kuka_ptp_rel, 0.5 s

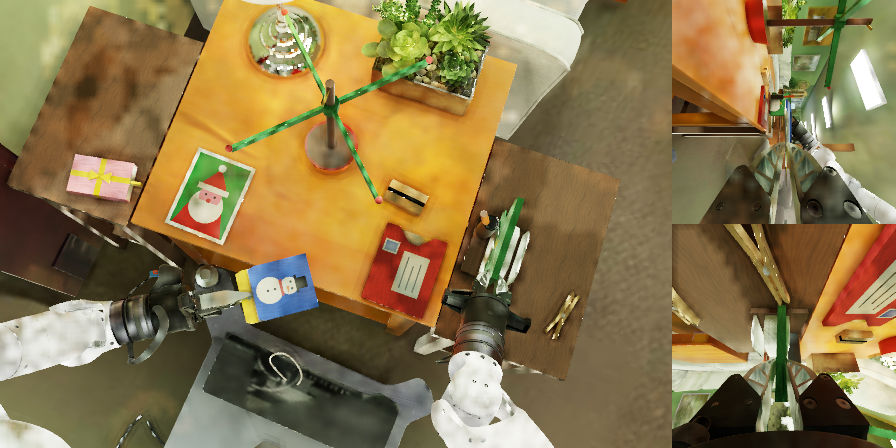R joints -45 -31 -5 -98 -98 9 40, 507 -234 101, 80 3 -60, -4 100 0, 13. L joints 78 -41 -7 -57 -123 9 -74, 300 147 94, 58 -82 0, 0 0 100, 2. Camera 224 -60 1336, 20 9 -98, 39 -92 0

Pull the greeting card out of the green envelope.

R: PTP_REL {A1 0.88, A2 4.27, A3 0.35, A4 -6.98, A5 -0.08, A6 -1.54, A7 2.56}
R: GRIP(19.9)
L: GRIP(0.0)
